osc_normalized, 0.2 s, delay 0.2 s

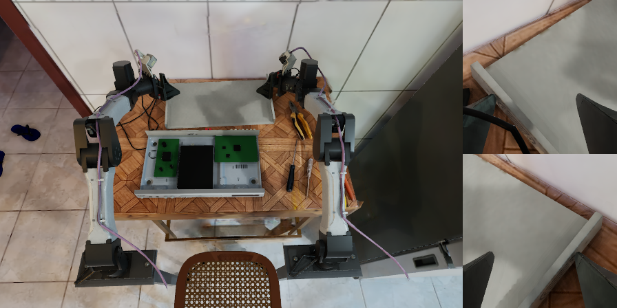R 653 -190 53, 61 73 -29, 66 -68 -31, 87. L 647 194 58, 61 -74 -31, -65 -68 35, 87. Camera -85 -13 856, 47 -3 -88, -3 -100 1

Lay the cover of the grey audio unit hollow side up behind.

[0.016, -0.020, -0.014, -0.004, -0.014, -0.015, -1.00, 0.015, 0.030, -0.010, 0.007, -0.010, 0.022, -1.00]
